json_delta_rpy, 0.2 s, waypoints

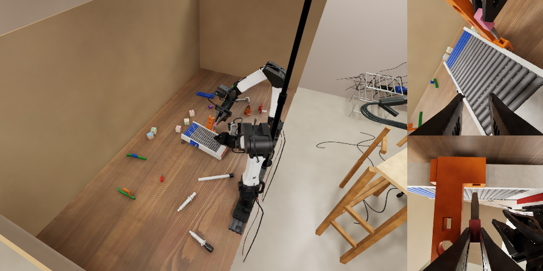R 314 -96 122, 14 86 -49, -98 5 -19, 13. L 261 -1 100, 88 -18 -44, -46 -54 -70, 29. Camera -65 832 1046, 31 -62 -72, -90 -44 0

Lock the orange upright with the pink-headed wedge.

{"right": {"position": {"x": -0.6, "y": -0.6, "z": -7.3}, "rotation": {"roll": 0.1, "pitch": 1.1, "yaw": -0.5}, "grip": 0.00}, "left": {"position": {"x": 0.0, "y": -0.2, "z": 0.2}, "rotation": {"roll": 0.1, "pitch": 0.2, "yaw": -0.1}}}
